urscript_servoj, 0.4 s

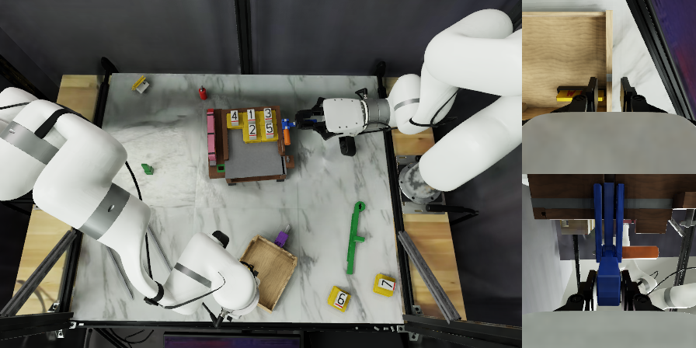R joints -56 2 -9 119 85 5, 133 -170 156, -9 100 -1, -100 -9 0, 24. L joints -28 40 -96 -3 53 -177, -317 -22 63, -1 0 -100, -87 50 1, 26. Camera -317 -66 991, 33 1 -94, 1 -100 0
servoj([-0.9726, 0.0317, -0.1510, 2.0726, 1.4782, 0.0946]) # right
rq_move(186) # right
servoj([-0.4969, 0.7006, -1.6690, -0.0476, 0.9244, -3.0893]) # left
rq_move(180) # left

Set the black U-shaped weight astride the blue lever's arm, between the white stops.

servoj([-0.9894, 0.1185, -0.1739, 2.0601, 1.5086, 0.0419]) # right
rq_move(191) # right
rq_move(177) # left
